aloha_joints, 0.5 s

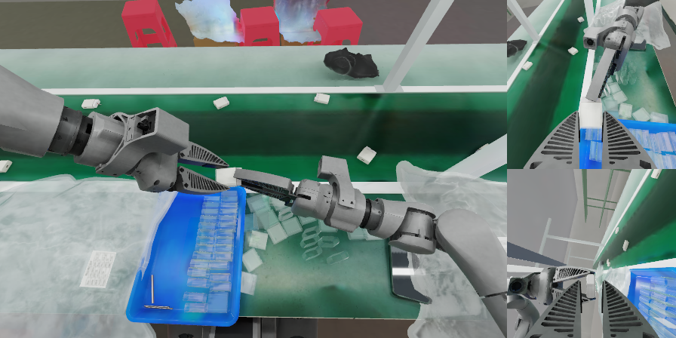R joints -59 -47 -31 -77 111 -58 32, 539 -24 185, 28 96 2, 16 -3 -99, 36. L joints -11 60 95 -114 -53 37 -39, 538 20 194, 20 -60 -78, -98 -10 -17, 41. Camera 317 -57 585, 52 2 -85, 2 -100 -2
[-0.189, 1.051, 1.658, -1.985, -0.933, 0.650, -0.680, 0.34, -1.035, -0.824, -0.545, -1.341, 1.939, -1.019, 0.563, 0.30]

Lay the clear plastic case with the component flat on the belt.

[-0.178, 0.977, 1.643, -1.909, -0.978, 0.691, -0.628, 0.30, -1.011, -0.935, -0.536, -1.266, 1.853, -1.105, 0.760, 0.31]
